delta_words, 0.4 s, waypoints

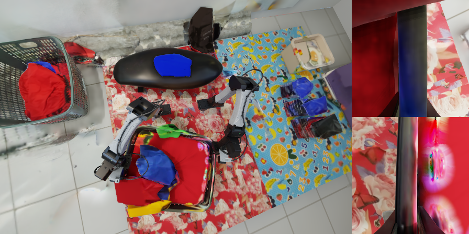R 362 835 -84, -19 82 -53, -98 -17 9, 16. L -187 839 -142, 7 94 -34, -98 12 13, 16. Camera 1160, 13 98 17, 99 -13 0

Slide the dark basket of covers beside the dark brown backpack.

R right 16 up 11 away 38 tipnear 1 ccw 3 tipright 1 close 16 L right 33 up 8 near 12 ccw 4 tipright 1 close 16
